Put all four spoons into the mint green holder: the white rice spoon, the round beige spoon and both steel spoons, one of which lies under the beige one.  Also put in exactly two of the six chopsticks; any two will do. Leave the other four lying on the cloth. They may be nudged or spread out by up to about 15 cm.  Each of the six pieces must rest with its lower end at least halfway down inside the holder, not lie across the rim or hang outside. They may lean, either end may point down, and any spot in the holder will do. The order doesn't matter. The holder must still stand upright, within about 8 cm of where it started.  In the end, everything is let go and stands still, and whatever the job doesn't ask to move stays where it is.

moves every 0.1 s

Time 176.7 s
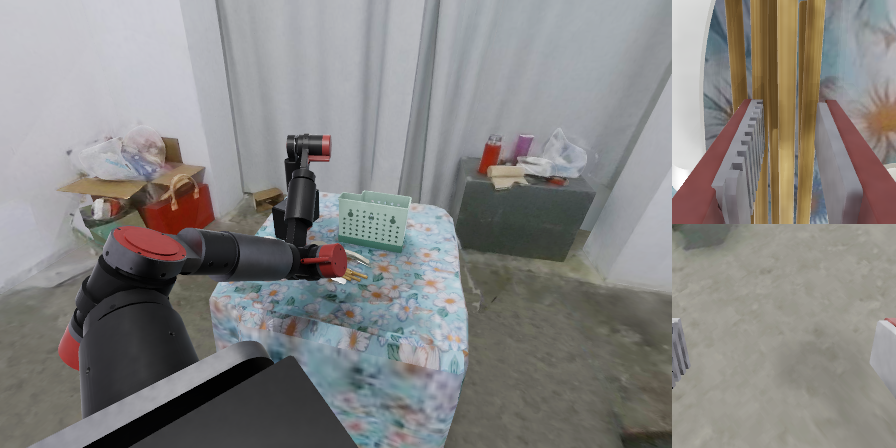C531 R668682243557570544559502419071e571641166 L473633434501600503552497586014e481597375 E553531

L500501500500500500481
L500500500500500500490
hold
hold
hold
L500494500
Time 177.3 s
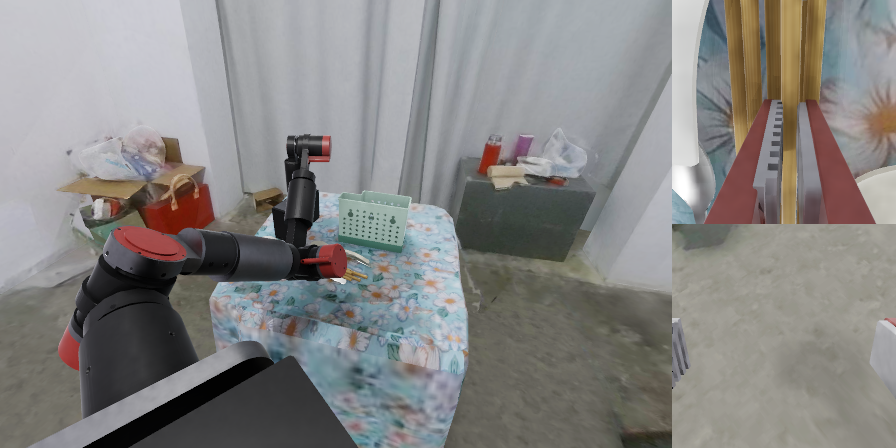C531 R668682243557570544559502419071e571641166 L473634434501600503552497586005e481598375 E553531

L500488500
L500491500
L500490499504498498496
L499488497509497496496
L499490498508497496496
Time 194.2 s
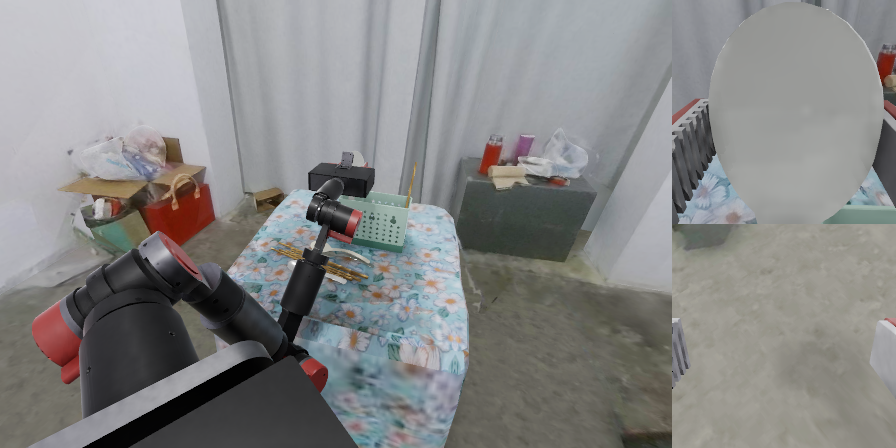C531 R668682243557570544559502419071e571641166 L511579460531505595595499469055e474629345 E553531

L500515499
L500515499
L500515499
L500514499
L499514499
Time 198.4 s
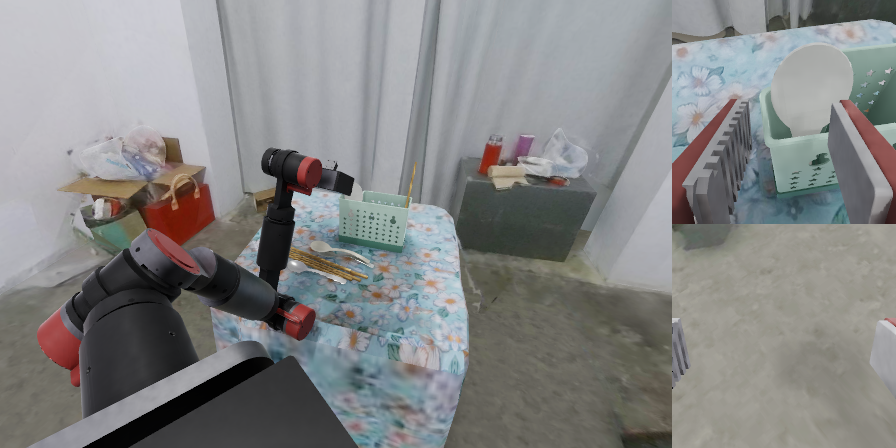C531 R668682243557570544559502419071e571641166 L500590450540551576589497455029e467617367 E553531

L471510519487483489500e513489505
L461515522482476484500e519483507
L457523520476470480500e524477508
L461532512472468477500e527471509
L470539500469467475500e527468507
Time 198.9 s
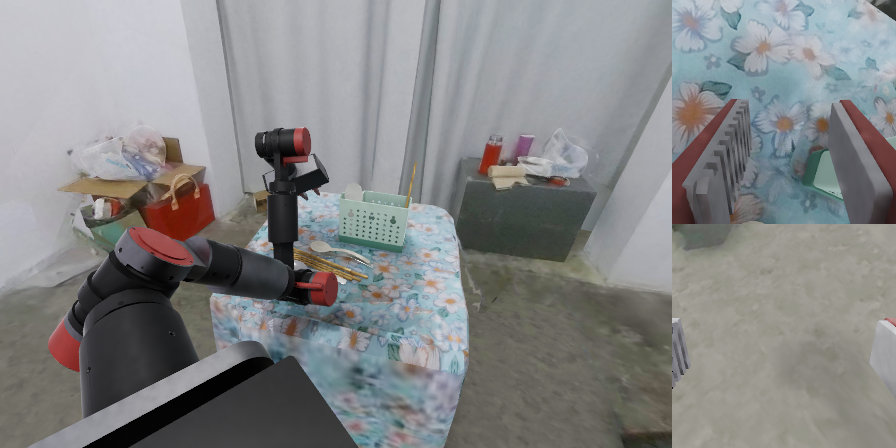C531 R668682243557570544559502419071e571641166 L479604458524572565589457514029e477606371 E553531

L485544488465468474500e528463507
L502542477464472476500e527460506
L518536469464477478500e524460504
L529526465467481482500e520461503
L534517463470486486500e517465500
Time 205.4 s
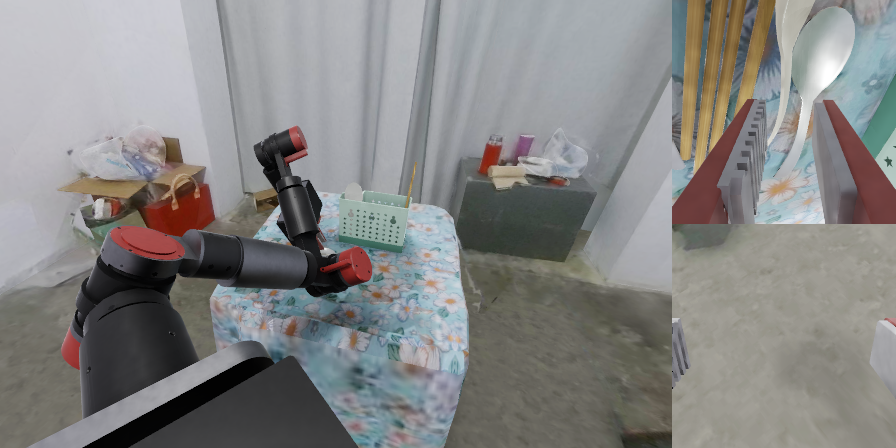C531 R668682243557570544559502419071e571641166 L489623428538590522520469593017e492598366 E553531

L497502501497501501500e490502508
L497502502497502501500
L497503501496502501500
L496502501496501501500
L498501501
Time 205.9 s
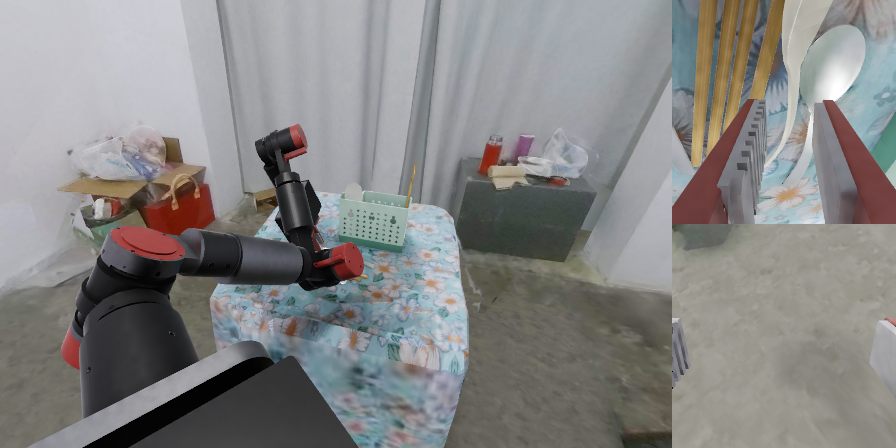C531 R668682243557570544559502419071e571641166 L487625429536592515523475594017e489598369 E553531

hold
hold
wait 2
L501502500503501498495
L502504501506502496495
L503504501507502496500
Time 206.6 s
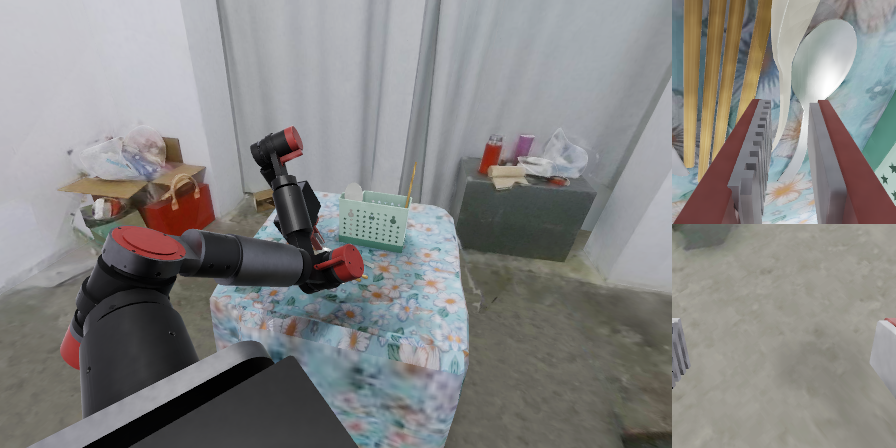C531 R668682243557570544559502419071e571641166 L488625429540589519523469592013e489599368 E553531

L502504500505502497500
L502503500505502497500
L502503500505501497500
L502504500505501497500
L502504500505502497500
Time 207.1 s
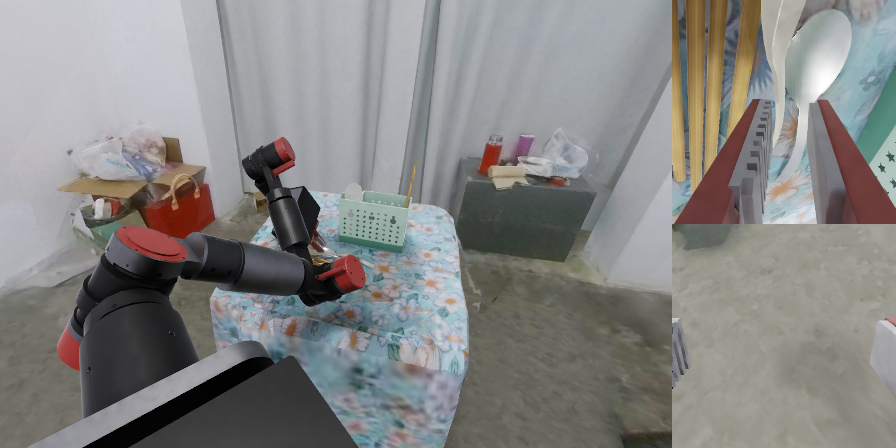C531 R668682243557570544559502419071e571641166 L489627430546585527523459588013e489603364 E553531

L502503500504502498500
L502503500504501497500
L502504500505501497500
L502504500505502497500
L502503500505502497500
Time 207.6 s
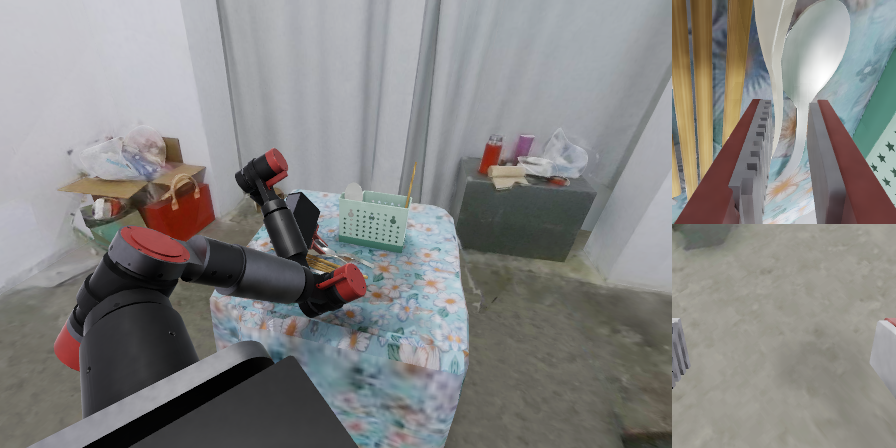C531 R668682243557570544559502419071e571641166 L490629430552579532524451584013e490606361 E553531

L502503500504501498500
L501502500
hold
hold
hold
L501504500
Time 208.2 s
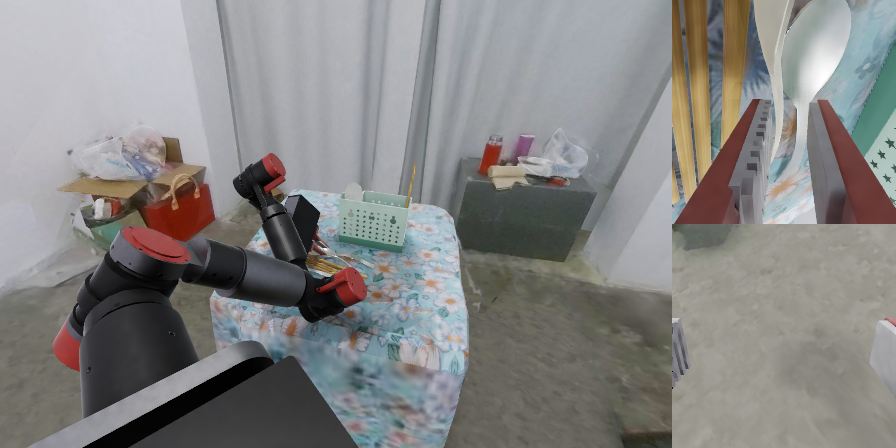C531 R668682243557570544559502419071e571641166 L491629430553578534523448582013e490607359 E553531

L502508501
L504509502
L505508503
L504506503
L503504502
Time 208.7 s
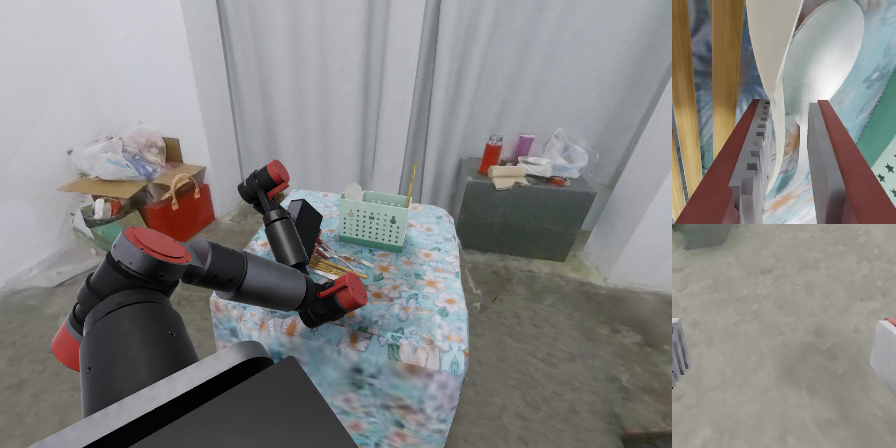C531 R668682243557570544559502419071e571641166 L492633431553578535523448582013e490609357 E553531

L501502501501500500487
L500501500501500500487
hold
hold
hold
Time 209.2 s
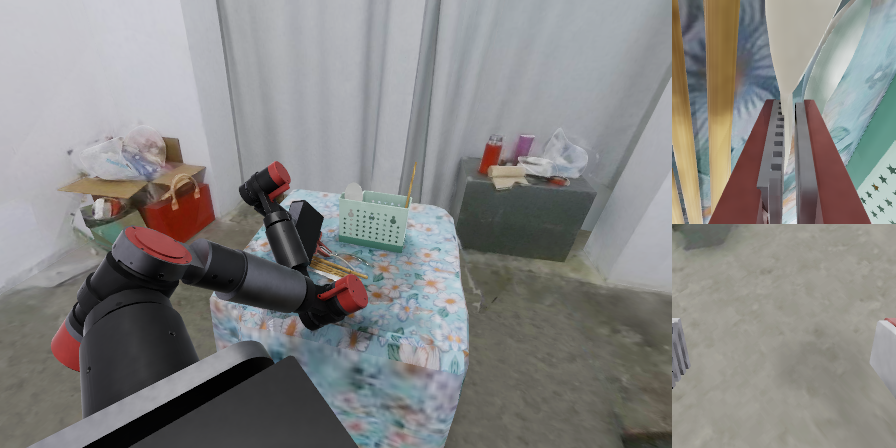C531 R668682243557570544559502419071e571641166 L493633431553577535523447582004e490609357 E553531

hold
L499494499
L498488498
L498490499
L497490498502495500498
L496488497503490500498
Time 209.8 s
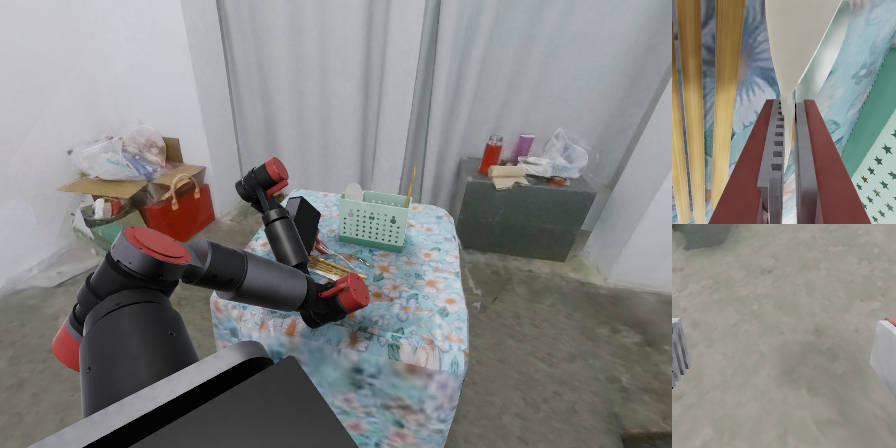C531 R668682243557570544559502419071e571641166 L491630430551577537521446582004e491608357 E553531

L498489496503490500498
L498488496504490500498
L497488496504489499498
L498489496503490499498
L498489496503490500498
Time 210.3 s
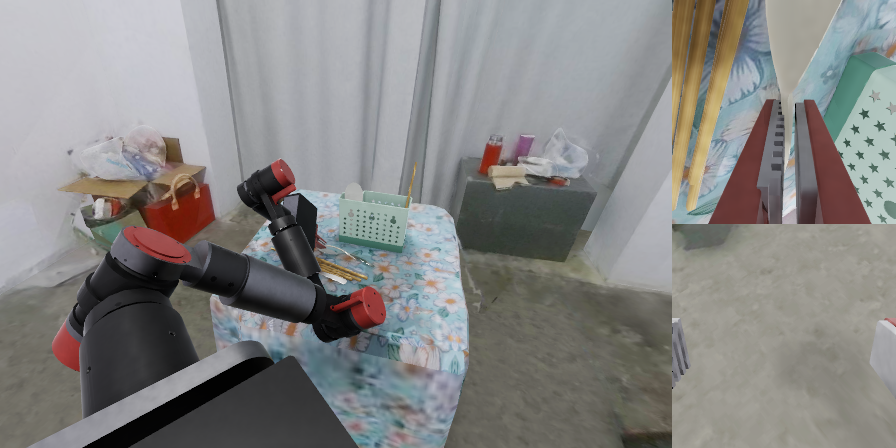C531 R668682243557570544559502419071e571641166 L490623428543574552504441580004e498608348 E553531

L497488496504489500498
L497489496504490499498
L499495498502495500498
hold
hold
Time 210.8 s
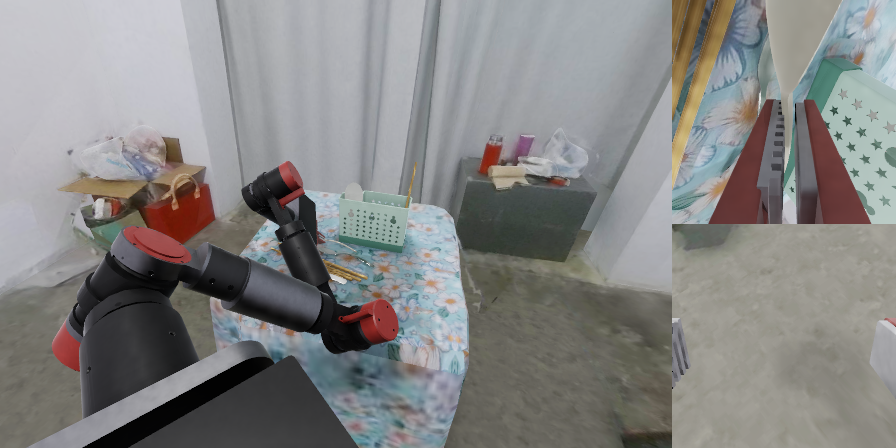C531 R668682243557570544559502419071e571641166 L489619427537571560495437577004e501607343 E553531

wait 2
L503494505502502501498e499499504
L513477519509509504498e495498512
L525456535518518510498e490497522
L537439544525525516498e485495531
L547429543530530520498e480493537
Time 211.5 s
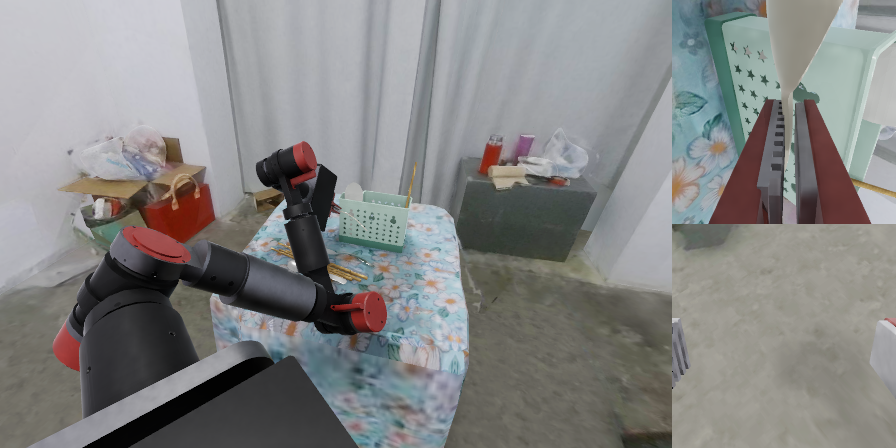C531 R668682243557570544559502419071e571641166 L502599442545559567528419552004e496606353 E553531

L555427536532533524498e476490540
L559435526531533528498e474487541
L559448516529532530498e472484539
L554466509526530530498e472483536
L545483504522526529498e473484530
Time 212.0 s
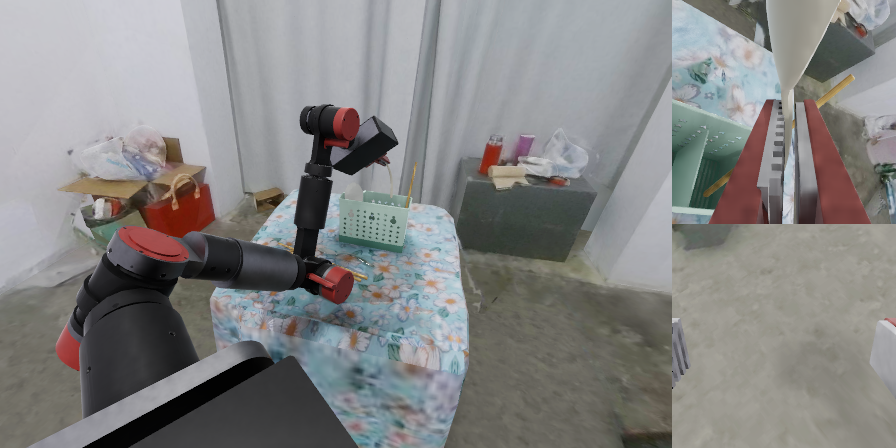C531 R668682243557570544559502419071e571641166 L533573451558550565577441476004e484599373 E553531

L533496502516520525498e476485524
L522503501511515519497e482488518
L511504501506509511497e489493510
L504502501502503504497e496497503
hold
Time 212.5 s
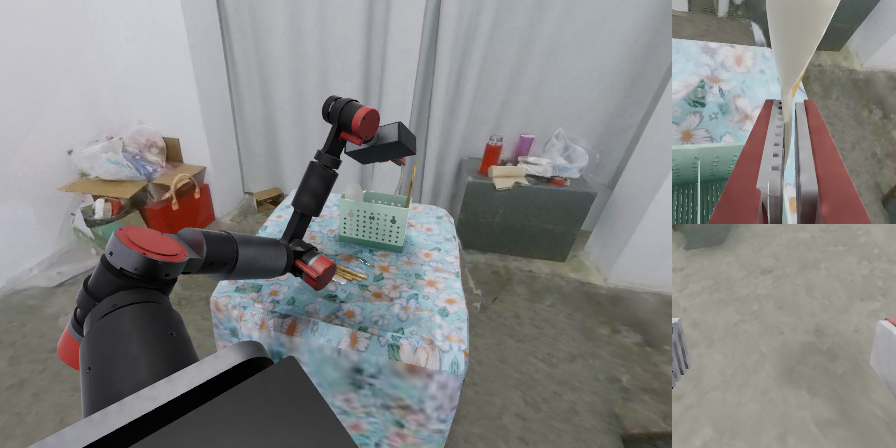C531 R668682243557570544559502419071e571641166 L541573451558554561581465454004e477594380 E553531

hold
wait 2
L502503503502495504497
L505505506504489508497
L507508507505488509497
L506509507505489509497
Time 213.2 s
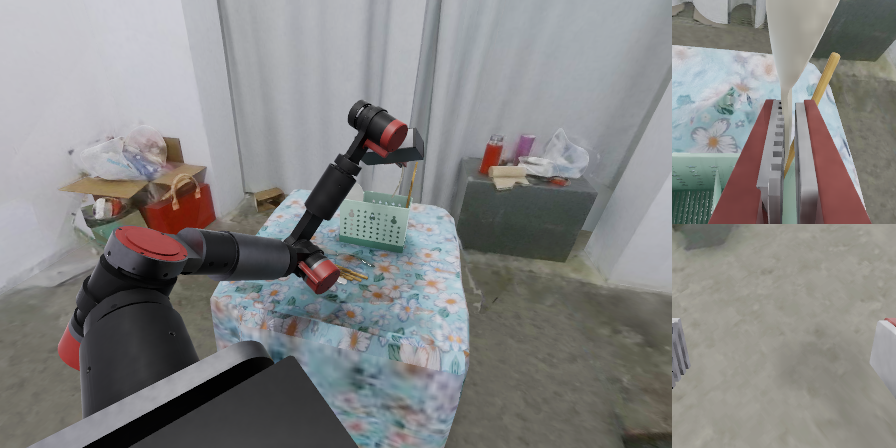C531 R668682243557570544559502419071e571641166 L542576454542556571591477465004e480594379 E553531

L504507504504493506497
L501508501502498502497
L499512500
L499515499
L499514499
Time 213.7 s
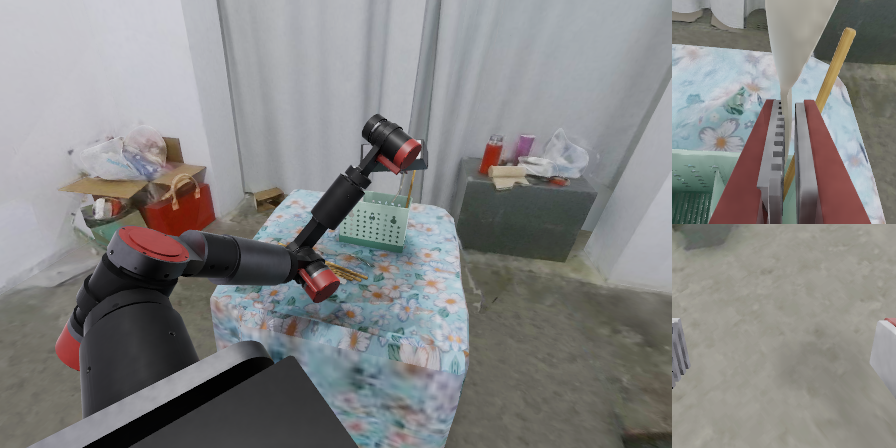C531 R668682243557570544559502419071e571641166 L544581454538555574592481467004e480597377 E553531

L499514500
L499515500
L499509499
L499509499
L499512500
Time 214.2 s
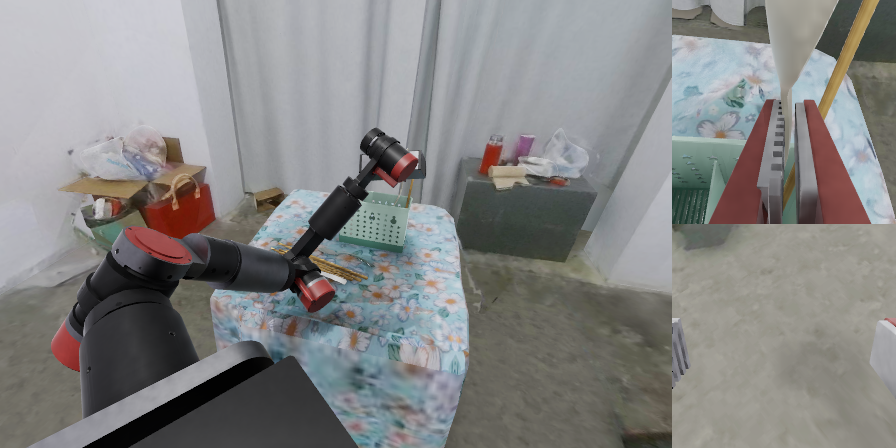C531 R668682243557570544559502419071e571641166 L543587454538555574592481467004e478601375 E553531

L499515500
L499515499
L499515499
L499515499
L499509500
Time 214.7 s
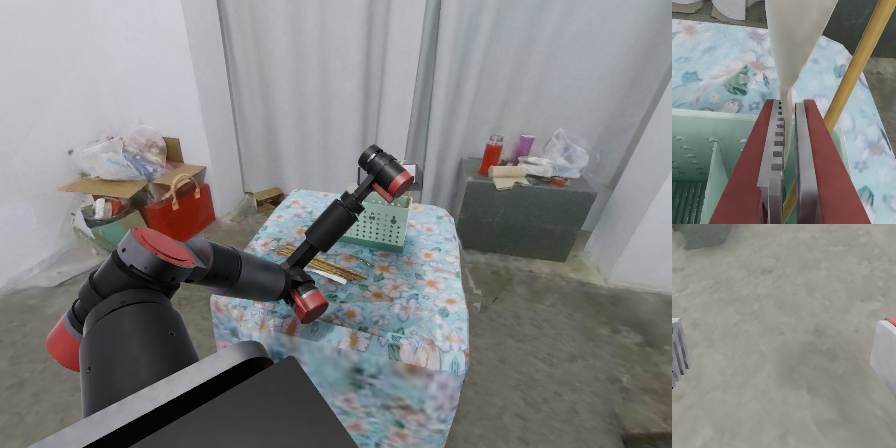C531 R668682243557570544559502419071e571641166 L542594454537555574593481467004e476606373 E553531

L499509500
L499512500
L499515499
L499514499
L499515499
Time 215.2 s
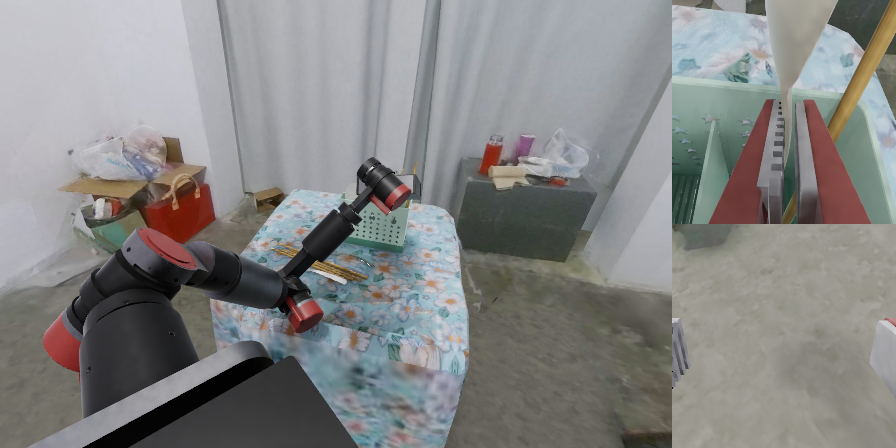C531 R668682243557570544559502419071e571641166 L542601454538555575593481467004e473610372 E553531

L498514500
L499509500
L499505500
L499504500
L500502500500500500529
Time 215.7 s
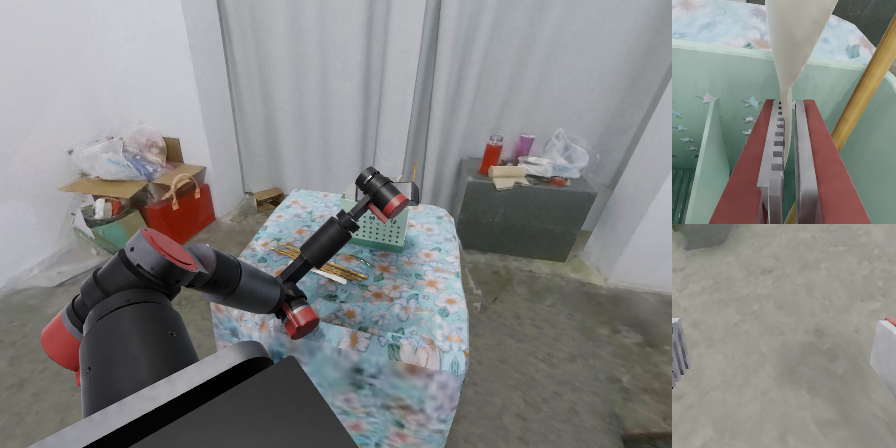C531 R668682243557570544559502419071e571641166 L542604454538555574593481467007e472613370 E553531

L500500500500500500529
L500500500500500500521
L500500500500500500509
hold
hold
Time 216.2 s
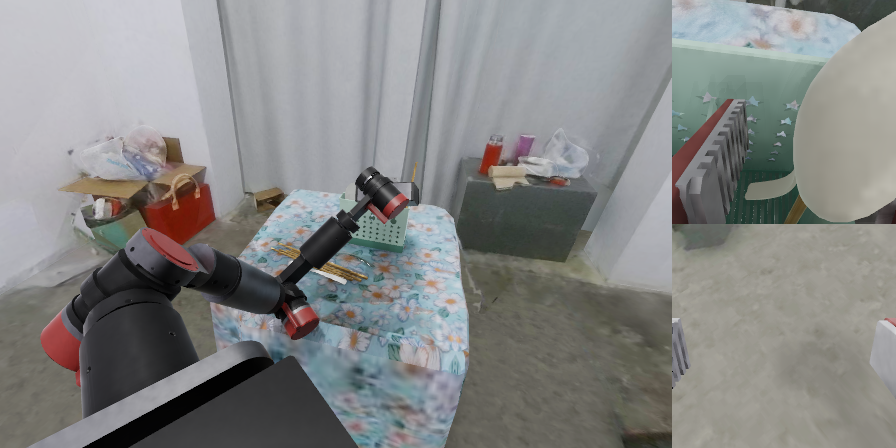C531 R668682243557570544559502419071e571641166 L542604454538555574593481467032e472613370 E553531

hold
L498496495
L496493491
L496492491
L496491491
L496493492
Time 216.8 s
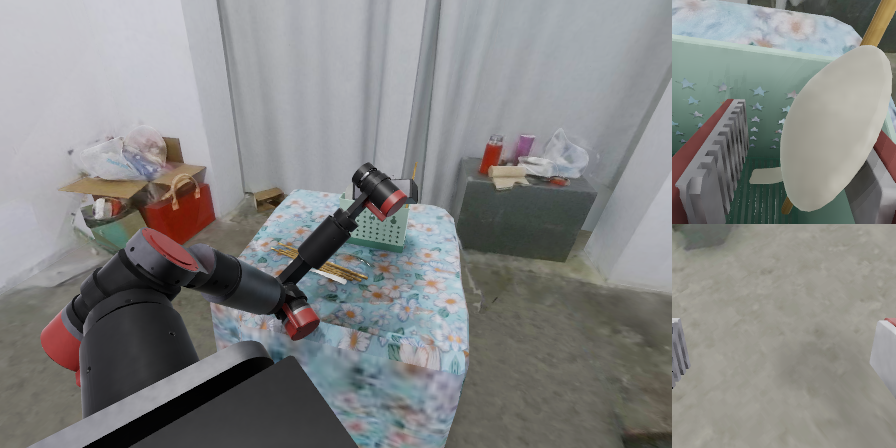C531 R668682243557570544559502419071e571641166 L539601450538555575593480468032e472613370 E553531

L496493492
L496491491
L496491491
L495491491
L496492493
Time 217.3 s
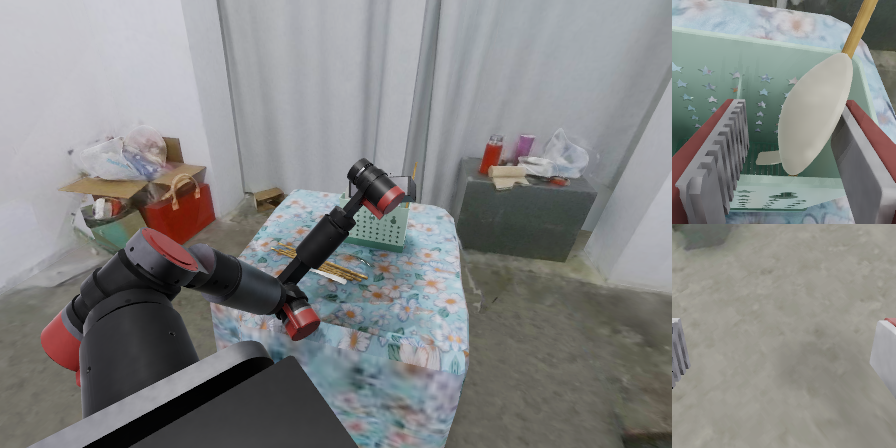C531 R668682243557570544559502419071e571641166 L537597445537556574593481468032e473612370 E553531

L497493492493502503490
L496493490487505505490
L497492495492503502495
L497493495492503502500
L496493491488505505500
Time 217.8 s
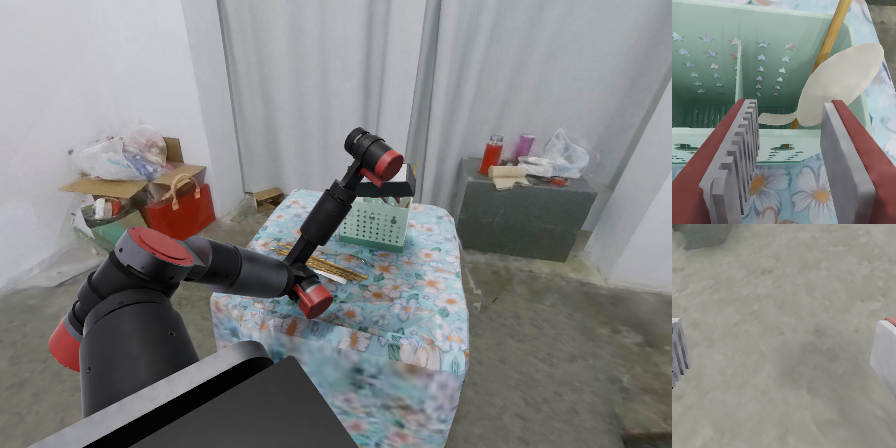C531 R668682243557570544559502419071e571641166 L535595441537570560592482465023e478603375 E553531

L497491494493503503500
L497493494492503503500
L495493491487505504500
L497491495492503502500
L499496499
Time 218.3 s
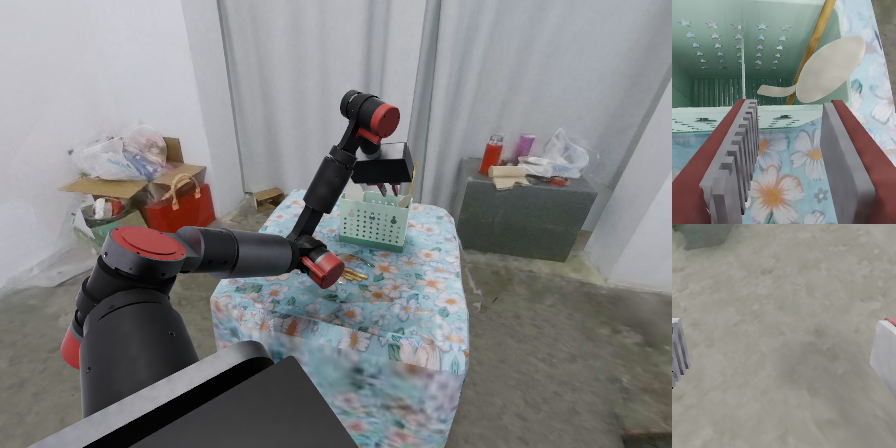C531 R668682243557570544559502419071e571641166 L533590438537580548591480463023e481591379 E553531

hold
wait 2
L497501501499498499500e500501500
L487503504496493497500e500502499
L473507508492486495500e501503498
L461512509488479493500e501504496
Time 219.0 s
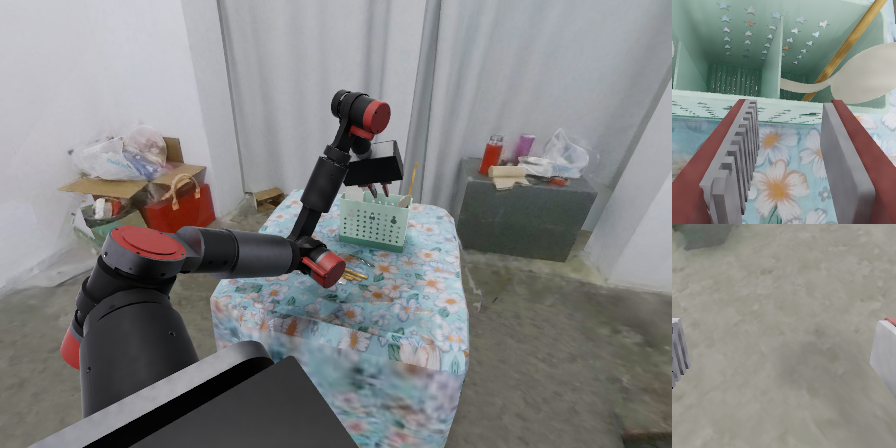C531 R668682243557570544559502419071e571641166 L527591440535581547593475474023e481592378 E553531

L452518506484474491500e502505495
L446525500481471490500e502506494
L444532492478468489500e502507494
L448536484476467489500e503507493
L452539476475468490500e504507493
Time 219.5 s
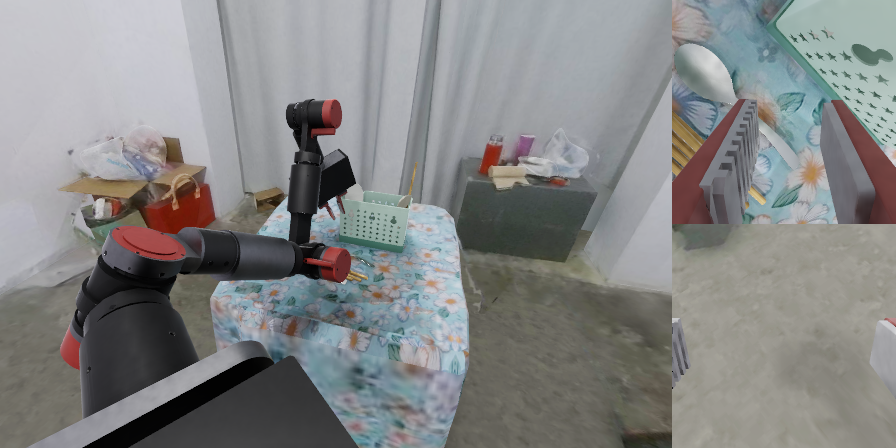C531 R668682243557570544559502419071e571641166 L497608437528592528580461546023e483595375 E553531

L458540468474469491500e504507492
L466538464474472492500e504506493
L475533463476475493500e504505493
L483526466480480494500e504504494
L490518474485486496500e503503496
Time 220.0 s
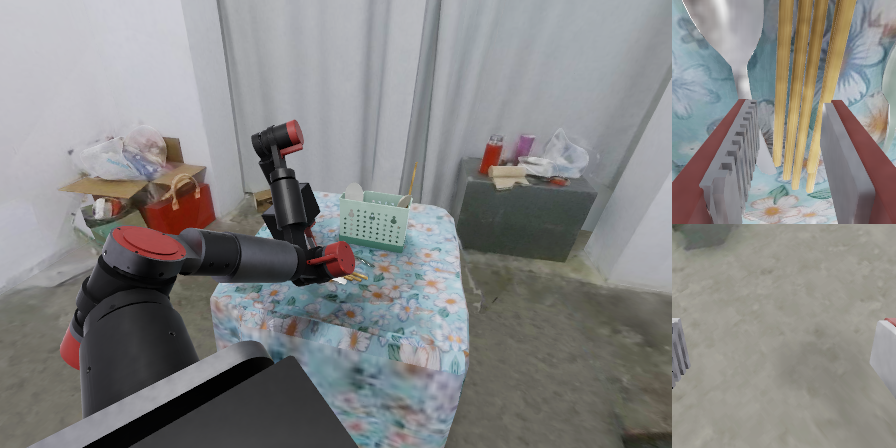C531 R668682243557570544559502419071e571641166 L482625420533594501545483588023e485598372 E553531

L494511484491491498500e501502498
L498504494497497499500e500501499
hold
hold
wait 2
L501505498
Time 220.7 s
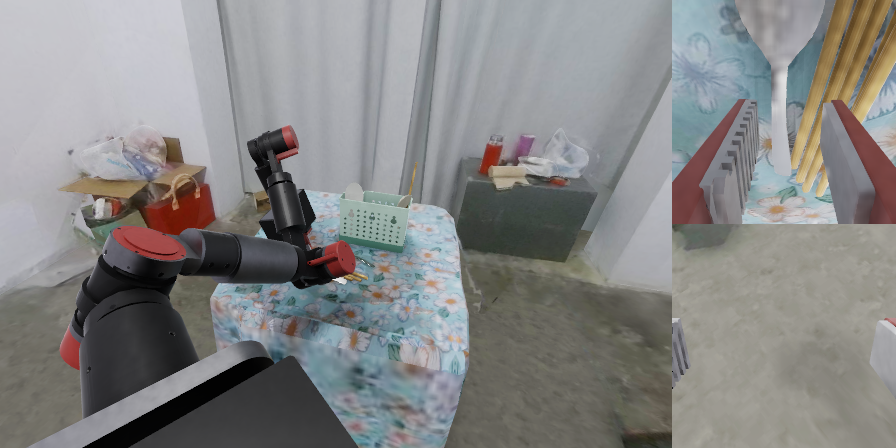C531 R668682243557570544559502419071e571641166 L481628417534594498540487591023e485599371 E553531

L502511496
L502514496
L501509498
L502508499
L504510500
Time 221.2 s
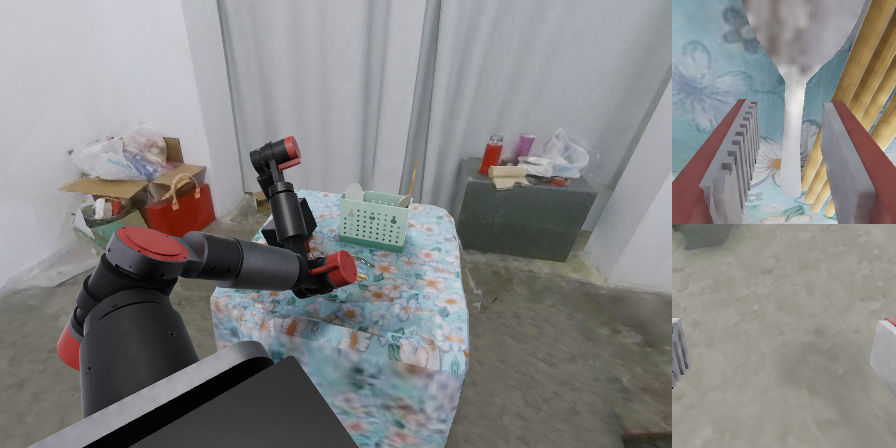C531 R668682243557570544559502419071e571641166 L482633415534594498540488591023e486602368 E553531

L503507499e506498496
L501505499e506496498
L502506500
L502505500
L501503500
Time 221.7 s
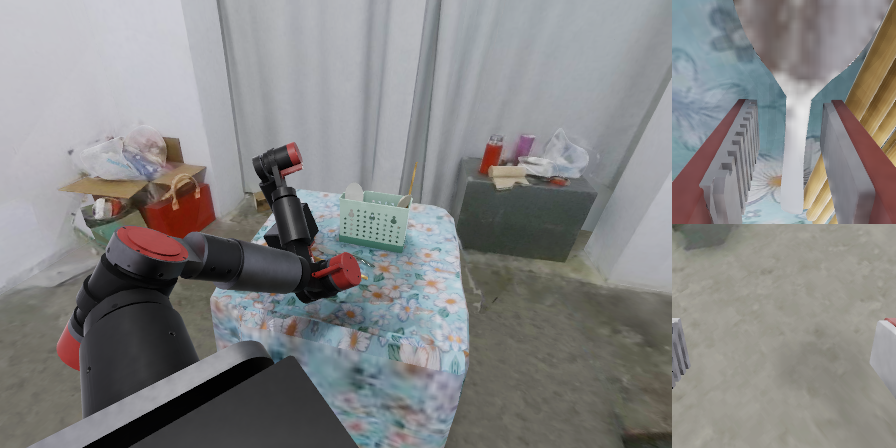C531 R668682243557570544559502419071e571641166 L483636415534594498540488591023e487602366 E553531

L501501500500501500477
L500500500500501500477
L500500500500500500486
L500500500500500500492
L500500500500500500492
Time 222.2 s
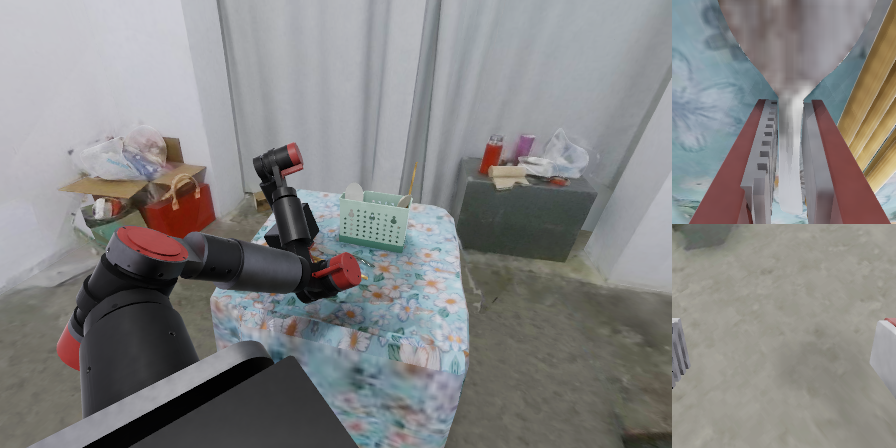C531 R668682243557570544559502419071e571641166 L483636415534594498541487590009e488602366 E553531

L500500500500500500492
L500494500
L500488500
L500491500
L501491499504498498492
L501488498508496496492
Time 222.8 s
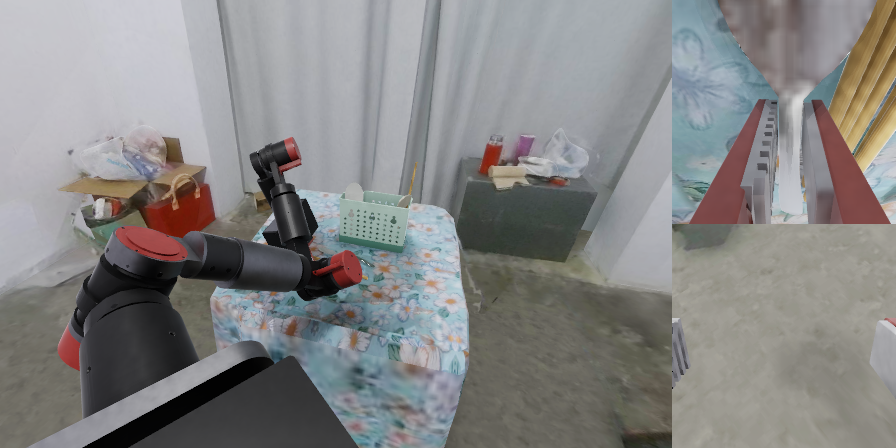C531 R668682243557570544559502419071e571641166 L483632415536593502538483591009e488601366 E553531

L501492498506498497492e510496494
L501492498506498498492e511496493
L502488498509496497492
L502492498506498498492
L500498499
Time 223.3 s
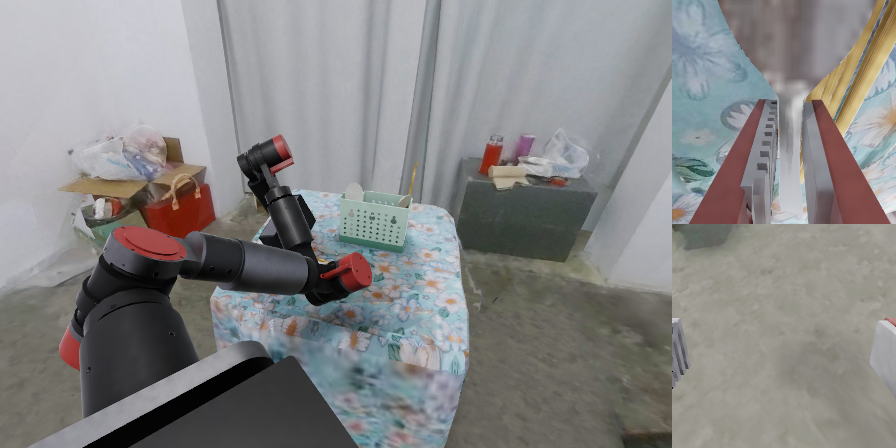C531 R668682243557570544559502419071e571641166 L484628414540591514534472590009e493600363 E553531

hold
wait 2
L504495506503504501492e501497501
L513482524511513503492e502491505
L525463544521524507492e503482510
L538445556529533511492e504475514
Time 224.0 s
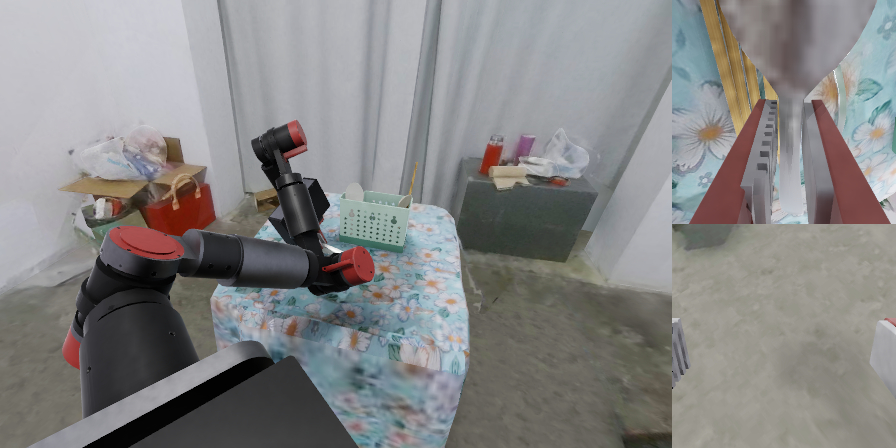C531 R668682243557570544559502419071e571641166 L492617426538590523558457569009e493595366 E553531

L547432559533537515492e504469515
L552424555534538517492e503466515
L552424545533535518492e502466514
L546432533529529517492e501471510
L537446523523522515492e501476508
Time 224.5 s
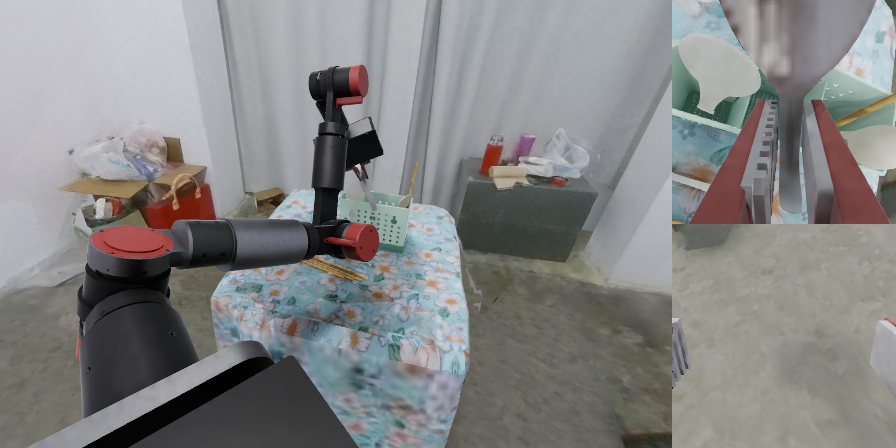C531 R668682243557570544559502419071e571641166 L518580450535579551593463492009e495580372 E553531

L521468512513512508492e500486504
L508487504505505503492e500494502
L501497500
hold
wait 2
L502501505504501503492
